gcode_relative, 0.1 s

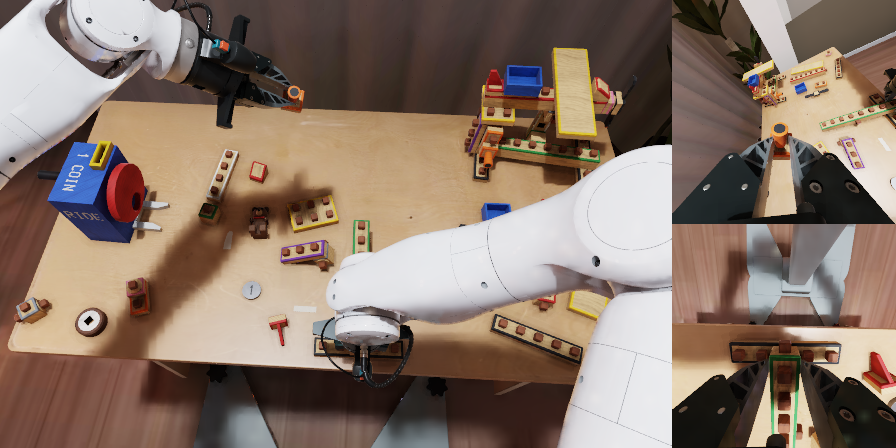R 289 -74 46, 2 0 -100, -3 100 0, 31. L 578 59 333, 24 -73 -64, -89 10 -44, 14. Camera 105 -46 829, 47 3 -88, 7 -100 0

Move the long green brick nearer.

T1 G91 G1 X0.0 Y0.0 Z0.0 A0.0 B0.0 C0.0 S0.0
T2 G91 G1 X0.0 Y0.0 Z0.0 A0.0 B0.0 C0.0 S0.0
